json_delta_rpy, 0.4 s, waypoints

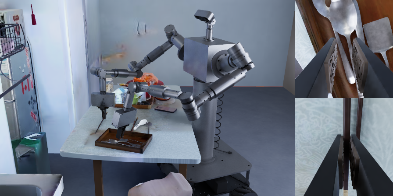R 565 -224 41, 0 0 -100, 90 -43 0, 5. L 553 117 61, 23 -9 -97, -81 -56 -14, 16. Camera 936 1614 847, -32 -88 -34, -94 34 0

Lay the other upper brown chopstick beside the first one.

{"right": {"position": {"x": 0.1, "y": 2.2, "z": -8.5}, "rotation": {"roll": -0.2, "pitch": -0.1, "yaw": 0.0}, "grip": 0.00}, "left": {"position": {"x": 0.0, "y": 0.1, "z": -0.1}, "rotation": {"roll": 0.0, "pitch": 0.1, "yaw": 0.1}}}
